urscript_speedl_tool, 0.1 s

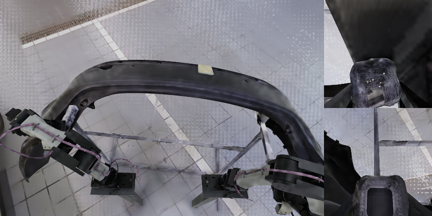R 526 956 145, 3 82 57, -100 -2 9, 40. L -475 783 374, 5 90 44, -100 3 6, 43. Camera 2097, -2 85 52, 100 2 0

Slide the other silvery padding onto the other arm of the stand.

speedl(in_tool([-0.023, -0.001, 0.019, 0.00, 0.00, 0.00]), a=5) # right
rq_move(255) # right
speedl(in_tool([0.000, 0.000, 0.000, 0.00, 0.00, 0.00]), a=5) # left
rq_move(255) # left
